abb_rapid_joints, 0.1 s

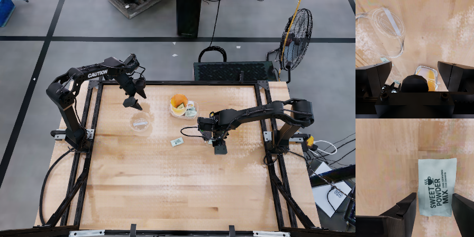R joints -6 99 57 -48 0 -9, 33 -181 35, 1 0 -100, 100 4 1, 33. L joints 55 106 71 -53 36 56, 205 181 87, -33 -49 -80, 94 -13 -31, 78. Camera -302 6 1020, 41 0 -91, 1 -100 0
T_ROB_R: MoveAbsJ [-5.8,98.9,56.8,-47.8,-0.2,-8.9], vmax, fine, tool0;
T_ROB_R: g_MoveTo 33.3;
T_ROB_L: MoveAbsJ [54.6,106.0,70.6,-53.4,35.6,55.9], vmax, fine, tool0;
T_ROB_L: g_MoveTo 78.3;

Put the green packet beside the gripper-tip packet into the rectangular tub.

T_ROB_R: g_MoveTo 27.5;
T_ROB_L: MoveAbsJ [62.0,102.1,60.1,-51.7,44.2,70.3], vmax, fine, tool0;
T_ROB_L: g_MoveTo 79.7;
